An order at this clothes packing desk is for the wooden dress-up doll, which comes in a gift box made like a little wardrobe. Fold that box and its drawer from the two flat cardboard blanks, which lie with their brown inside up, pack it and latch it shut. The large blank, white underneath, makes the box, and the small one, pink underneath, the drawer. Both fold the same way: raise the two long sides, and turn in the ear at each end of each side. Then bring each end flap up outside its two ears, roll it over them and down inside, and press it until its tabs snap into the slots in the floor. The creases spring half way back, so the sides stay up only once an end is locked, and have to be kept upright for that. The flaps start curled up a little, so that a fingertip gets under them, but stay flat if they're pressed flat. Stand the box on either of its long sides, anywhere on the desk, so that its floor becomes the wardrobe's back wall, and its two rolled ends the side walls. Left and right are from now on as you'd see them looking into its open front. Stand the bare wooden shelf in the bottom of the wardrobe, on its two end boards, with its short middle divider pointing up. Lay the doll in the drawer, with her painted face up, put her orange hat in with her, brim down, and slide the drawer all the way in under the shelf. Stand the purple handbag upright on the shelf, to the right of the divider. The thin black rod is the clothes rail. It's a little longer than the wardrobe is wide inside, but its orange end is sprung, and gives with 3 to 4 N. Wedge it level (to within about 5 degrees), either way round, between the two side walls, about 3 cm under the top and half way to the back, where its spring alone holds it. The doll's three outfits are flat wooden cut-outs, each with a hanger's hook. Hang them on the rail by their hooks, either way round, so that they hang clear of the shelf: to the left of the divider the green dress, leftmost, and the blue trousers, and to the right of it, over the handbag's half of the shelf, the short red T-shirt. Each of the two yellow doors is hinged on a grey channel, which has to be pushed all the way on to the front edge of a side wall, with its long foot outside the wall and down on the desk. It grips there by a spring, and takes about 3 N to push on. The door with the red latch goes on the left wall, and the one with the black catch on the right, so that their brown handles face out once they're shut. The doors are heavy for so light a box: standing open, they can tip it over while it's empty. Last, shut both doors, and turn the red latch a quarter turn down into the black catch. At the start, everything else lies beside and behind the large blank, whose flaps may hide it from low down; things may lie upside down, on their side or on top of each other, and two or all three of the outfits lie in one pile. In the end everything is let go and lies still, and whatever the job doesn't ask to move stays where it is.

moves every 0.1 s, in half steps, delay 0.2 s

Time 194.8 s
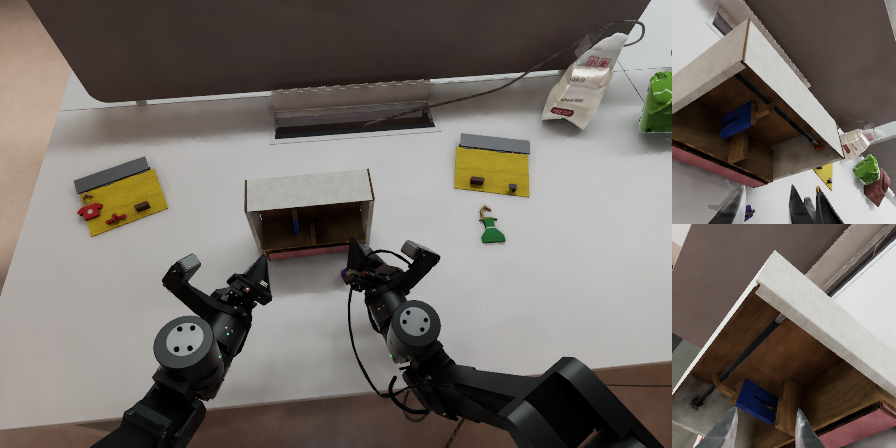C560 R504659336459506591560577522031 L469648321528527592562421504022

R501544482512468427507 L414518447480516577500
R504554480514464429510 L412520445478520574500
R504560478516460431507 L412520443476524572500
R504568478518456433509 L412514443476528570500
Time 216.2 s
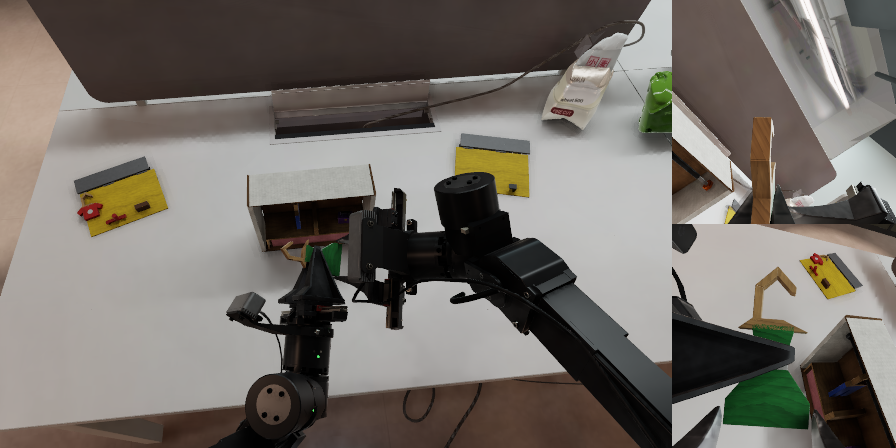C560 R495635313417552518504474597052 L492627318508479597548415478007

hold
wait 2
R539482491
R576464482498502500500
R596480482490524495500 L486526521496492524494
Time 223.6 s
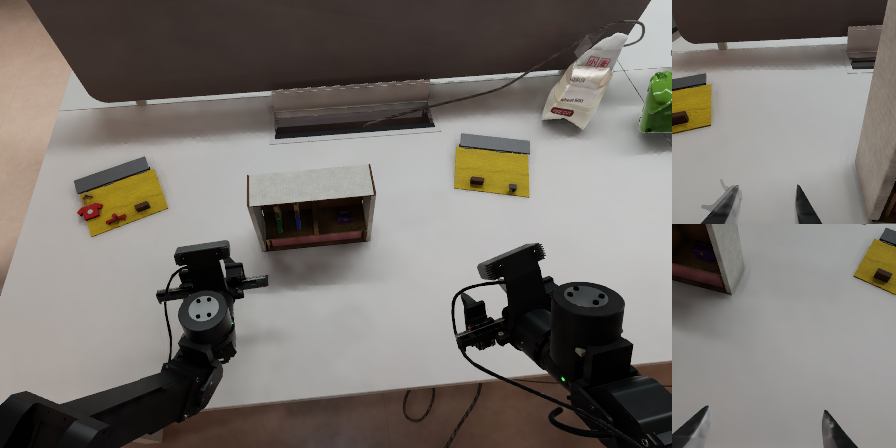C560 R548651310471565571593501537058 L440668338476527593597509522029

L376528522457488488508
L377530526459486487505
L381530532459486483507
L385538537457484480505
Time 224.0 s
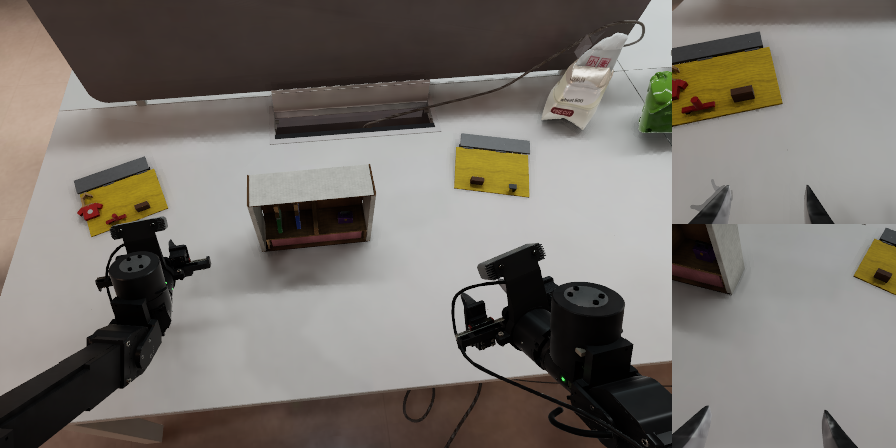C560 R548651310471565571593501537058 L415670342470549582595510529039

L388538539460484477507
L392536541460482475505
L417534533468486477505
L442532521473490482500
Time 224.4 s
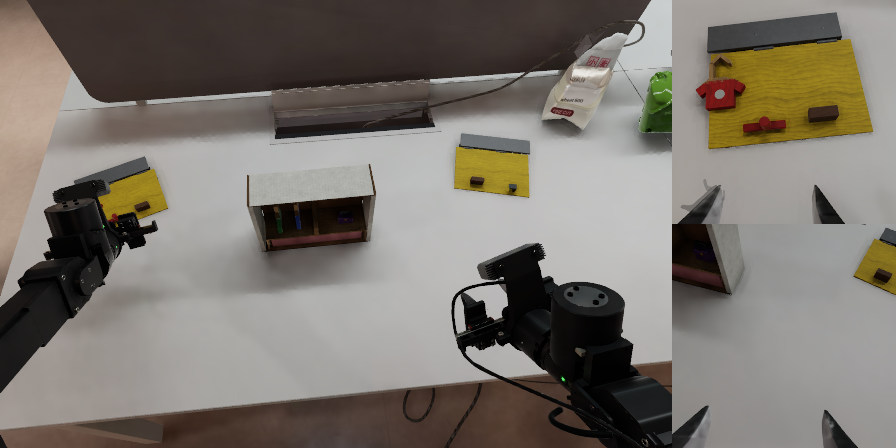C560 R548651310471565571593501537058 L391673351468568566592507538047

L456528520477492484500
L456524524479490484500
L473522508485492489500
L489524487489496493500
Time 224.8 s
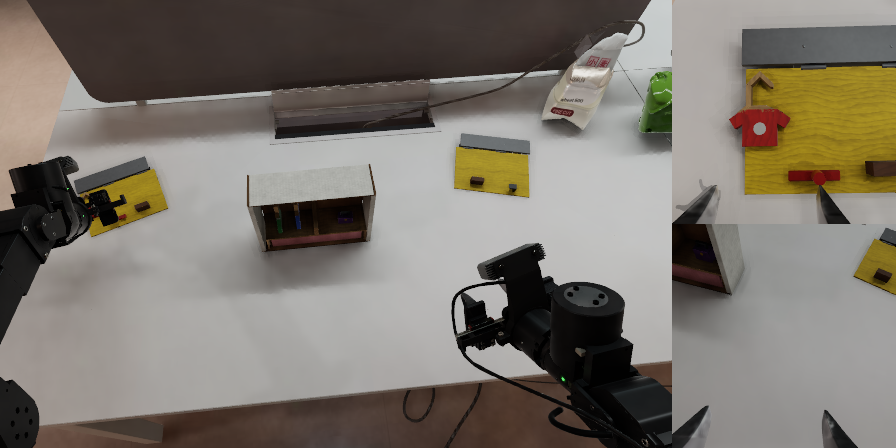C560 R548651310471565571593501537058 L378676359471579555590503544050

L499516488492498495500
L504510496
L502510496
L502512496
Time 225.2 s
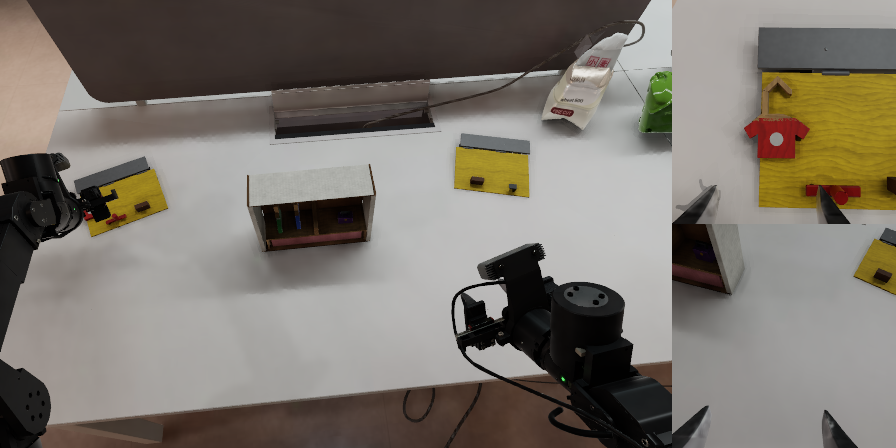C560 R548651310471565571593501537058 L375677358472582550589503546050

L502508496
hold
hold
hold
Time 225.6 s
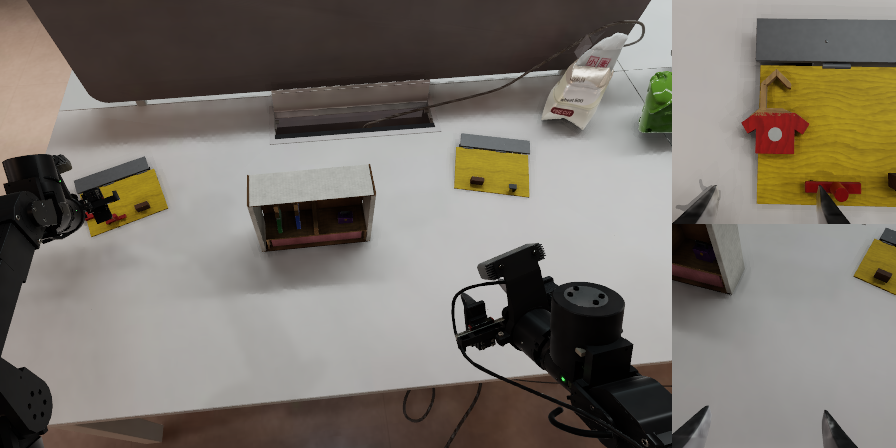C560 R548651310471565571593501537058 L376679358472583549589502546050

hold
hold
L500504498519502508490
L502506496537502517490
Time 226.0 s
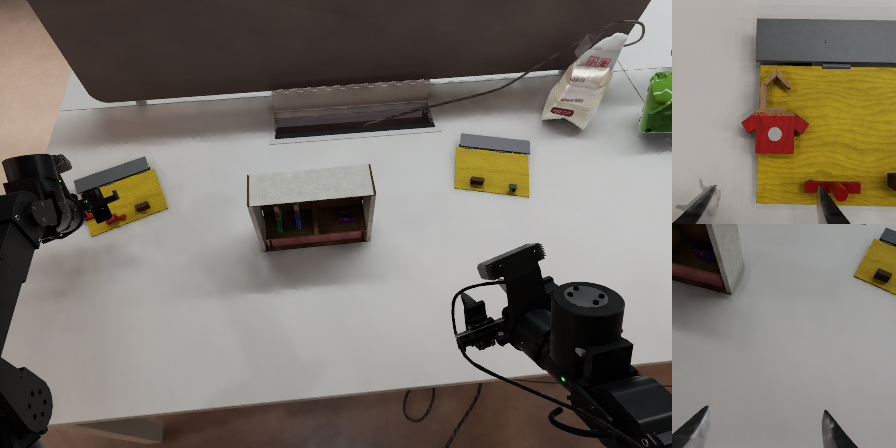C560 R548651310471565571593501537058 L376678358473583549589502546050

L499488510535502517494
L494462524525500512500
L493464513511500507500
L494480503506500504500
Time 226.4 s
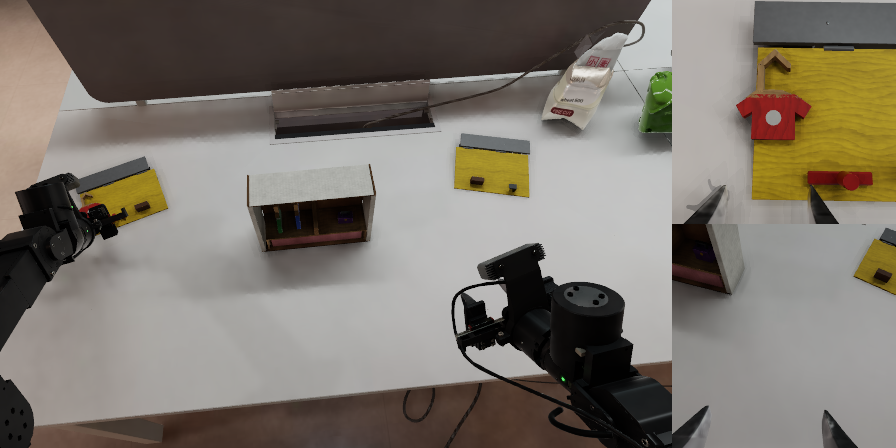C560 R548651310471565571593501537058 L377683357469575558589501546041

L496486502
L496486502
L496488502
L496494500
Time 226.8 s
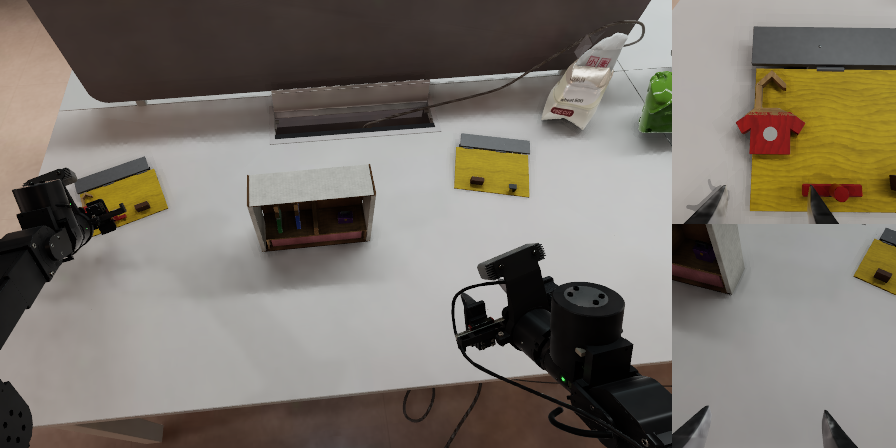C560 R548651310471565571593501537058 L376680358468573561589501546041

hold
hold
hold
hold
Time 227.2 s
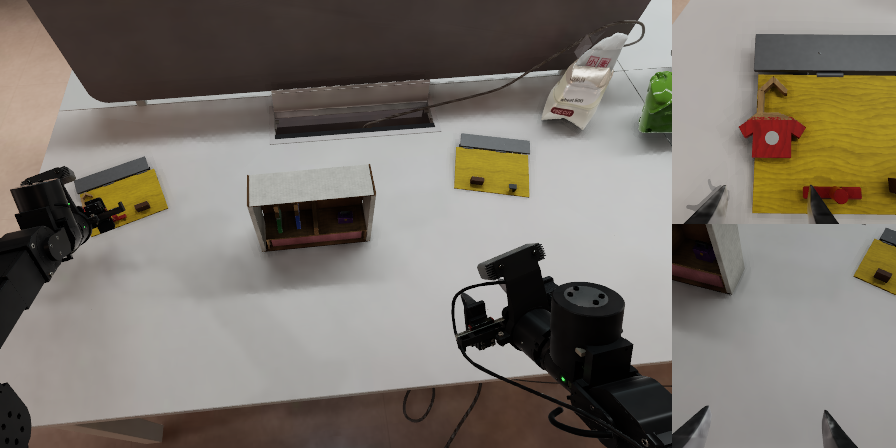C560 R548651310471565571593501537058 L376679358468572562589501545041

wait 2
L500504496517500509500
L501508490535500517500
L496500500529498514500
L499486510517500507500
L501482510510500503500
L502496504
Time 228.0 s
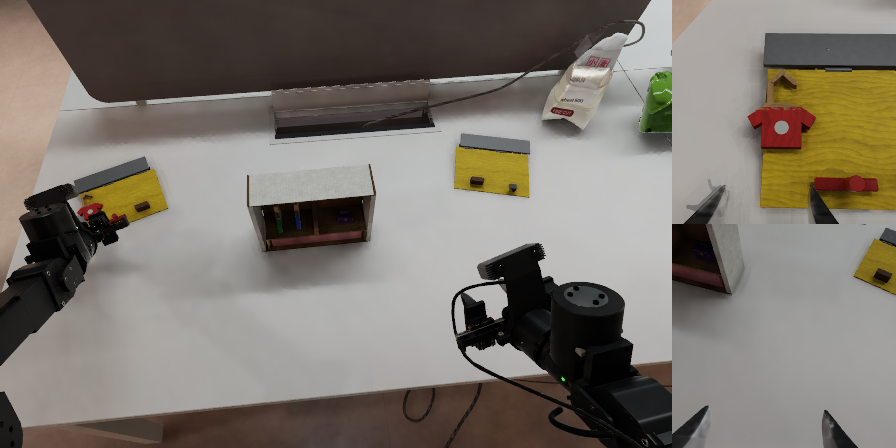C560 R548651310471565571593501537058 L375681356462561570589502546041

hold
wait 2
R474492498506516523500 L497514514490500495500
R448484496510532547500 L490528525481500490500
R436474499513540565494 L488544527473502488500
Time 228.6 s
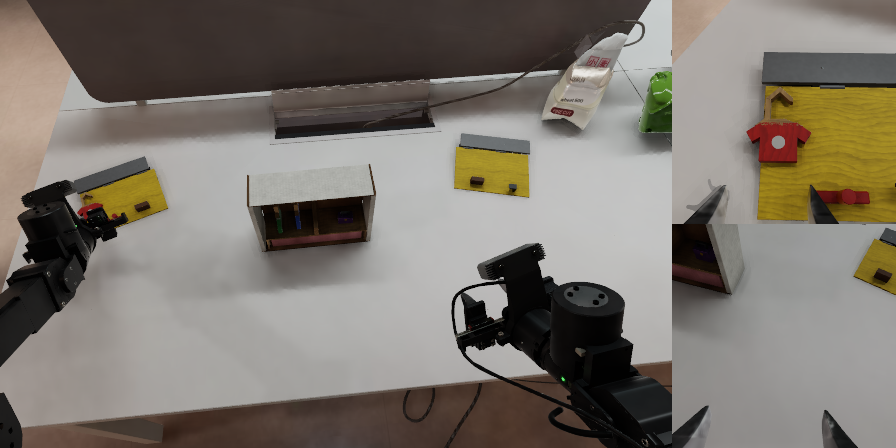C560 R548651310471564571593503535058 L375679358462559571589501546041

R440470503514542571494 L492556521469502483500
R444470503514538575494 L491552511479500488500
R446470504512534577500 L496544504489500493500
R446472504509530579495 L498528500494500496500
